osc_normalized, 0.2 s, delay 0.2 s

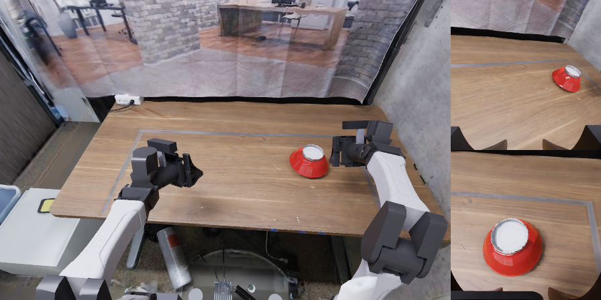R 486 -349 157, 71 10 -69, 12 -99 -3, 59. L 377 151 202, 76 -54 -36, -43 -84 33, 45. Camera -59 23 824, 65 4 -75, 6 -100 -1

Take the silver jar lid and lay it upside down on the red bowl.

[-0.001, 0.000, -0.001, 0.000, 0.000, 0.000, -0.62, 0.000, 0.000, 0.000, 0.000, 0.000, 0.000, -0.21]
